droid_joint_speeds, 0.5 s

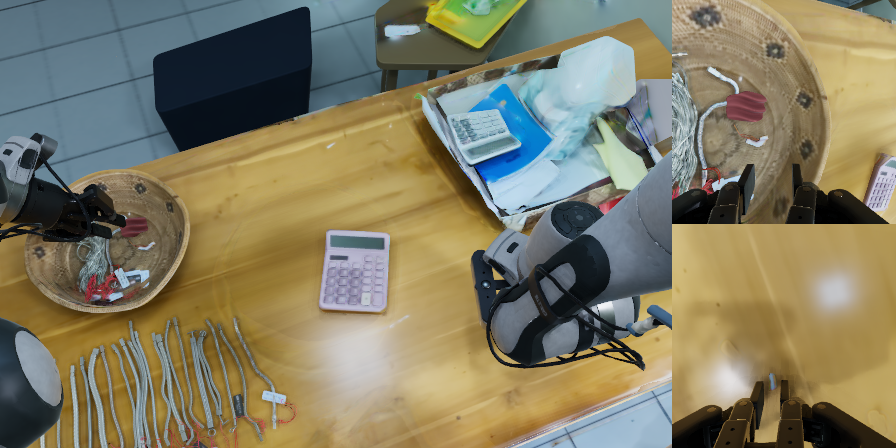R joints -6 11 0 -166 0 176 -78, 330 -339 13, 0 1 -100, 95 -32 0, 19. L joints 12 47 -7 -82 -34 117 28, 703 254 106, -3 -58 -81, -3 -81 58, 36. Camera 62 85 1039, 47 -18 -86, -35 -94 0

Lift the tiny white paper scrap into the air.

[-0.01, 0.00, 0.00, 0.00, -0.01, 0.01, 0.01, 1.00, -0.02, -0.03, -0.04, -0.06, -0.01, 0.01, 0.02, 0.78]
